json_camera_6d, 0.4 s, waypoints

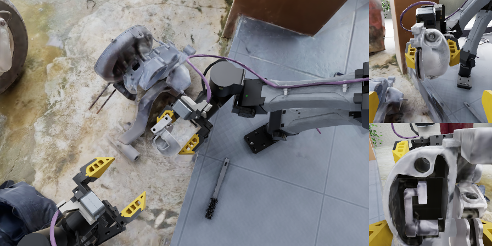R -30 39 554, -71 69 -13, -70 -67 23, 65. L -126 118 504, 71 -68 18, 70 69 -18, 93. Camera 976, 0 -24 -97
{"right": {"position": [-0.030, 0.039, 0.554], "rotation": [-0.071, -0.259, -0.963, -0.702, -0.673, 0.233], "gripper": 0.065}, "left": {"position": [-0.126, 0.118, 0.504], "rotation": [0.003, -0.254, -0.967, 0.704, 0.687, -0.179], "gripper": 0.093}}

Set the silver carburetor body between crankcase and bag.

{"right": {"position": [-0.031, 0.034, 0.540], "rotation": [-0.014, -0.247, -0.969, -0.700, -0.689, 0.185], "gripper": 0.025}, "left": {"position": [-0.126, 0.118, 0.505], "rotation": [0.004, -0.258, -0.966, 0.703, 0.688, -0.181], "gripper": 0.093}}
